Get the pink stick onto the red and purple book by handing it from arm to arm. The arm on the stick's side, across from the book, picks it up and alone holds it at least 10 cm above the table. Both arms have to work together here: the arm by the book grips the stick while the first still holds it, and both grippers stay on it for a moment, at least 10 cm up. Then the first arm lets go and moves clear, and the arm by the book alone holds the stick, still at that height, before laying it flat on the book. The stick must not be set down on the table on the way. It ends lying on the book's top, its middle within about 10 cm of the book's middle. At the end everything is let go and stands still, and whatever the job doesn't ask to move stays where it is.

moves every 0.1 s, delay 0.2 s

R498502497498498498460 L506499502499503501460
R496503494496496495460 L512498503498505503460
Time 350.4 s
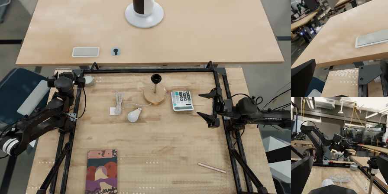C564 R557693334404477514518488598080 L385720393468523592589541521080

R491509485491491489473 L527494505496511506473
R487513477487488484493 L540492507495517509492
R485519467483485477500 L553488506494523512500
R486523462481485473500 L562488503493527514500
R491526458482486469500 L565488497494528515500
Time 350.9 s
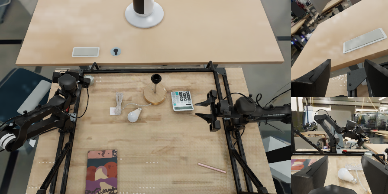C564 R553696326400495503503499600041 L397717396483526595586550502041

R494528456483488467500 L565489492495527515500
R501529455486490465500 L564490486496527515500
R505531454488492464500 L564490481497528515500
R512531454492495462500 L562491475498528515500
R517531455494497461500 L560491471499527514500
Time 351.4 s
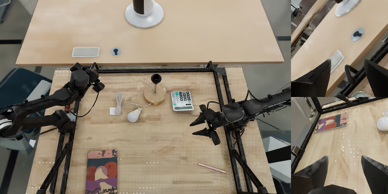C564 R551711303418552474491533594041 L432711392524537590557569456041

R525532458499500461500 L556492466500527514500
R530532460504502461500 L555493462501527514500
R535529464509505464500 L551494457502527513500
R537527468513507466500 L548494454502527513500
R534521476514506473500 L544494450503527513500
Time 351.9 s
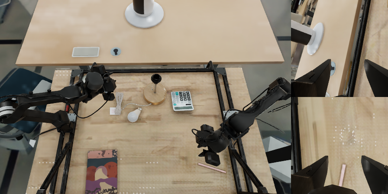C564 R564727282468592477515529595041 L461708375553547571513578439041

R529516482514505479500 L541495448503527512500
R519510490510503487500 L536496444504527511500
R512507494507503492500 L532495443505527510500
R505503498504502496500 L527497439505527510500
R502501500 L524497439505526510500
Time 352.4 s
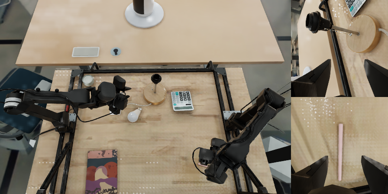C564 R576734274499600498528502596041 L481705349570556544469580448041

L519497436506526510500
L515497435506526509500
L509498436506526508500
L505499438506525507500
L502499447505521506500
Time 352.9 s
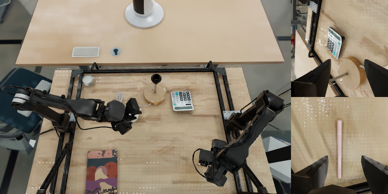C564 R577735274500600499529500596041 L490704317574566517438575477041

L500500456504517505500
L499499472503511503500
L499500481502508501500
L499499493501504500500
L500500497
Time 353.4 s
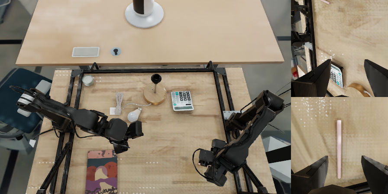C564 R577735274501600500529500596041 L491704298571570502430571500041

hold
hold
R498507499
R496513499
R494528498
R492539498
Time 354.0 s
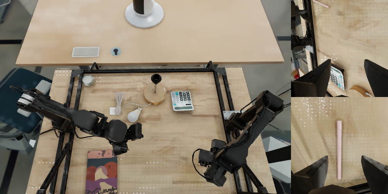C564 R576737273501600500529500596041 L491704298571570501430571501041

R495539499
R497532499
R499524499
R500518500
R500511500
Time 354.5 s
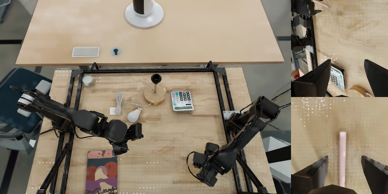C564 R574754273501600500529500596041 L491704298571570501430571501041

R500506500
R500502500
hold
hold
hold
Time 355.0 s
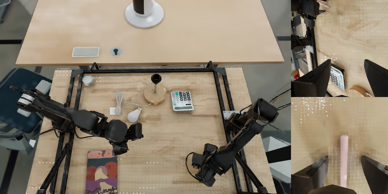C564 R574757273501600500529500596041 L491704298571570501430571501041

R500501500500500500465
R500501500500500500465
R501501500500500500478
hold
hold
hold
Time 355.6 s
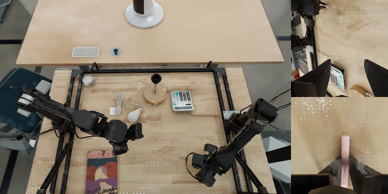C564 R574757273500600499529501596008 L491704298571570501430571501041

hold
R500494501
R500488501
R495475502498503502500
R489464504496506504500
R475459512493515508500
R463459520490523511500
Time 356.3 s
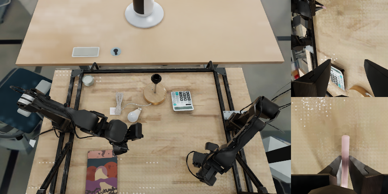C564 R573748274499600498533502595007 L491704298571570501430571501041

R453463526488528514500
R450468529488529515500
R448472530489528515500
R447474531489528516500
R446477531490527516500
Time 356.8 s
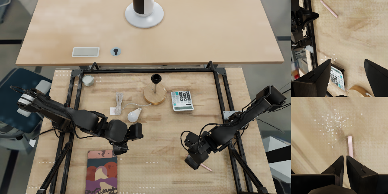C564 R551732287474595487567528569003 L491704298571570501430571501041

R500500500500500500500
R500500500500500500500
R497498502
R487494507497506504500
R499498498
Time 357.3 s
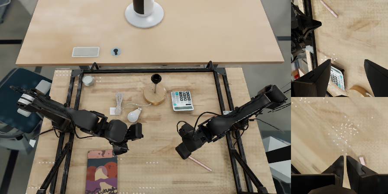C564 R540728293460591487576540552003 L491704298571570501430571501041

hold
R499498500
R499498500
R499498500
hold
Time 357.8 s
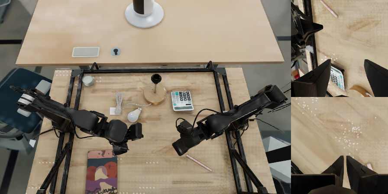C564 R540728293461591486575540552003 L491704298571570501430571501041

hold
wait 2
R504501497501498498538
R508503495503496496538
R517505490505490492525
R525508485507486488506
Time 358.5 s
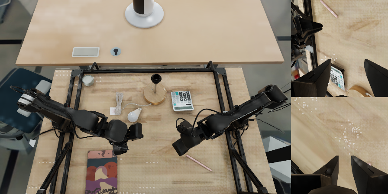C564 R542728292463592486575538555034 L491704298571570501430571501041

R532510482509482484500
R536512480510480482500
R530510483509482484500
R525508486508485487500
R515504491505491492500
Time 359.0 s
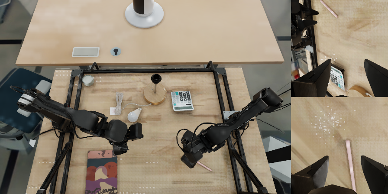C564 R556733284491599494560510579040 L491704298571570501430571501041

R509503494503494495500
R503501498502497497500
hold
hold
hold
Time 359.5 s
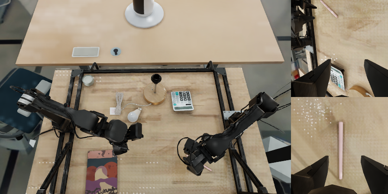C564 R561734281500600500553500585040 L491704298571570501430571501041

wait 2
R499507500
R497514499
R496530499
R494542499
R497541500
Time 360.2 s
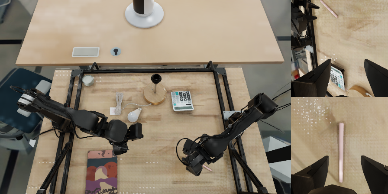C564 R560740281500600500553500585040 L491704298571570501430571501041

R498533500
R499523500
R500518500
R500511499
R501507500
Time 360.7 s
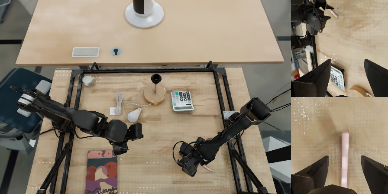C564 R559755281500600500553500585040 L491704298571570501430571501041

R501503500
hold
hold
hold
R501501501500501500466
R501501501500501500466
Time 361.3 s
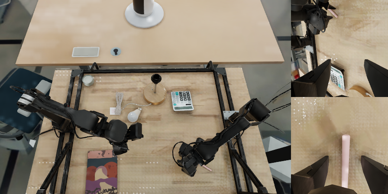C564 R559757281500600499553501585040 L491704298571570501430571501041

R501501500500500500478
R500500500
R500499499
hold
hold
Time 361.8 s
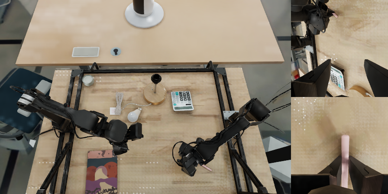C564 R559757281500600499553501585007 L491704298571570501430571501041

R499493500
R500486500
R494470504498504503500
R487458507496508505500
R471453516493517512500
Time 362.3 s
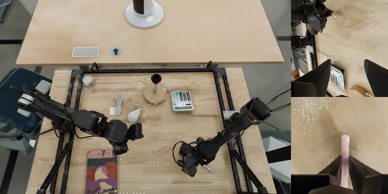C564 R558751282499600499554501584007 L491704298571570501430571501041

R459454524490524518500
R450459531489528521500
R446464532489528522500
R443469534489528522500
R443472535489528521500
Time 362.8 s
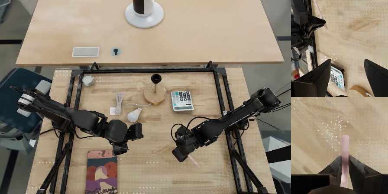C564 R538730293469594490577532555007 L491704298571570501430571501041

R444475535489526520500
R444476535490524520500
R452481530492520517500
R460485526493516514500
R474491517495510509500
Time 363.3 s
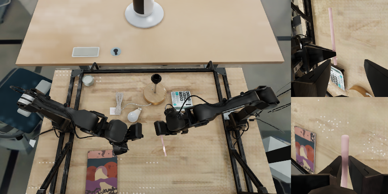C564 R511719309435576496575565512007 L491704298571570501430571501041

R484494511497506505500
R493497504499503503500
R497498501
hold
hold
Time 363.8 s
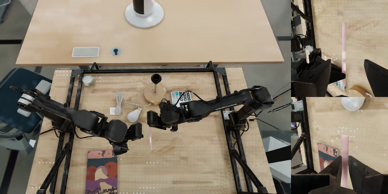C564 R503717314428570500570572501007 L491704298571570501430571501041

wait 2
L504504498
L508508496
L517516495499499500500
L525522493
L524522496
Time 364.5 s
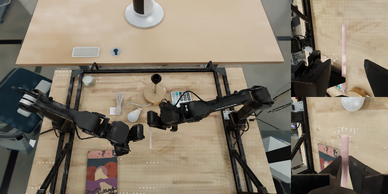C564 R503717314428570500570572501007 L493706297571570501430571501041

L519517498
L514513500
L511510500
L507506500
L504503500
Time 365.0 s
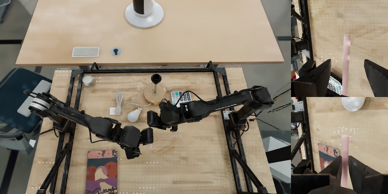C564 R503716314428570500570572501007 L503716295571570501430571499041

L502500500
hold
hold
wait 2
L500500500500500500465
L500500500500500500465
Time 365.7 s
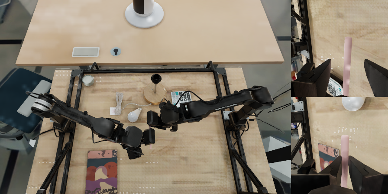C564 R503716314428570500570572501007 L504717295571570501430571499041

L500500500500500500478
hold
hold
hold
hold
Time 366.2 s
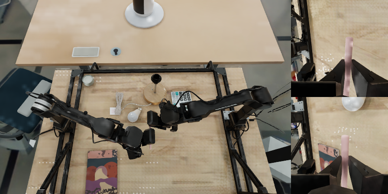C564 R503716314428570500570572501007 L504717295571570501430571499007

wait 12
R500500500500500500533
R500501501500500499533
R500500500500500500523
R500500500500500500505
hold
hold
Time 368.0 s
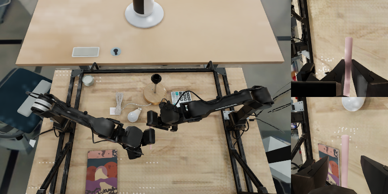C564 R503716314428570500570572501040 L504717295571570501430571499007

hold
R504495500
R509490500
R525484500
R538480500
R552484502 L494501496498500502500
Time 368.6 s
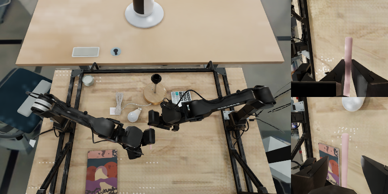C564 R507713314428570500570572501040 L504717295571570501430571499007

R561491504 L488501493497500504500
R556500504 L474502484493499509500
R546504503 L462503476490498513500
R529505502 L450505468488496518500
R519504501 L444507465488496521500
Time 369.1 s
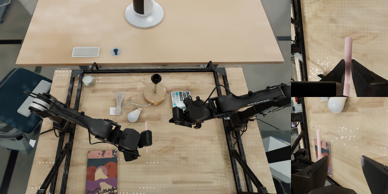C564 R533708316428570500570572501040 L495718289563578496422563493007

R508502501 L441510464491495522500
R503501501 L441512464493495523500
L442518465497494524500
L443522466500494524500
L446530467503494522500
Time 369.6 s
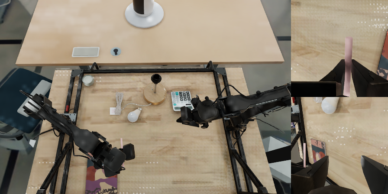C564 R538709316428570500570572501040 L466723271531594488407528478007

L450536470505494520500
L463545478505496515500
L475548485504497510500
L488541493503498505500
L495533496
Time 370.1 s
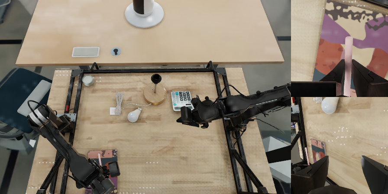C564 R538709316428570500570572501040 L445742258503600496404502471007

L500522499
L500517500
L500510500
L500507501
L500503500
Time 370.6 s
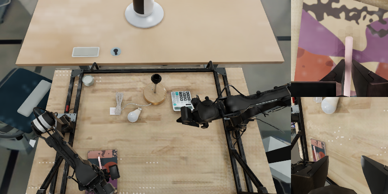C564 R538709316428570500570572501040 L444752257501600497405500469007

hold
hold
hold
hold
L500500500500500500520
L500500500500500500520
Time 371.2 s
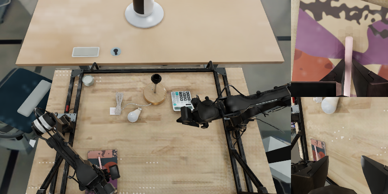C564 R538709316428570500570572501040 L444754257501600497405500469007

L500500500500500500513
hold
hold
hold
hold
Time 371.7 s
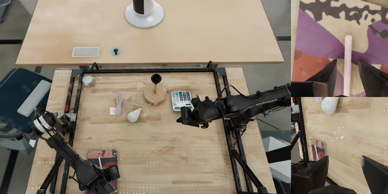C564 R538709316428570500570572501040 L444754257501600497405500469026

L500493500
L500486500
L500468500
L500455501
L501451500
L500455501
L500469500
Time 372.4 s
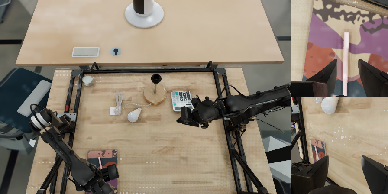C564 R538709316428570500570572501040 L444738258501600497405500469026

L500480501
L500492501
L500496500
hold
hold
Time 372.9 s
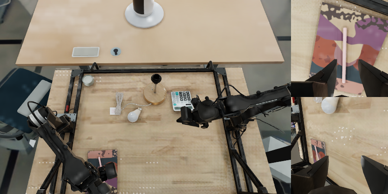C564 R538709316428570500570572501040 L444729258501600497405500469026

hold
hold
hold
hold
hold
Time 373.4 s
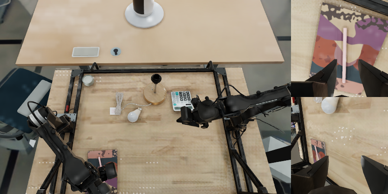C564 R538709316428570500570572501040 L444729257501600497405500469026

hold
hold
hold
hold
hold
